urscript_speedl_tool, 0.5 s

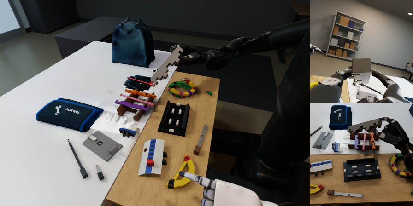R 80 290 636, -52 -15 -84, -79 -29 55, 27, tips 9 90 177, 9 138 189, -6 89 119, -24 94 123, -44 99 121. L 97 423 224, -60 50 62, -71 -69 -14, 84, tips -15 78 176, -13 182 177, 3 103 116, 23 104 115, 41 111 118. Camera 570, 0 63 77, 100 0 0

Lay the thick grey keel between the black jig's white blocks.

speedl(in_tool([0.004, -0.019, -0.025, -0.24, 0.39, 0.55]), a=5) # right
rq_move(255) # right
set_thumb([0.000, 0.000, 0.000]) # right
set_index([0.000, 0.000, 0.000]) # right
set_middle([0.000, 0.000, 0.000]) # right
set_ring([0.000, 0.000, 0.000]) # right
set_little([0.000, 0.000, 0.000]) # right
speedl(in_tool([0.000, 0.000, 0.000, 0.00, 0.00, 0.00]), a=5) # left
rq_move(18) # left
set_thumb([0.000, 0.000, 0.000]) # left
set_index([0.000, 0.000, 0.000]) # left
set_middle([0.000, 0.000, 0.000]) # left
set_ring([0.000, 0.000, 0.000]) # left
set_little([0.000, 0.000, 0.000]) # left
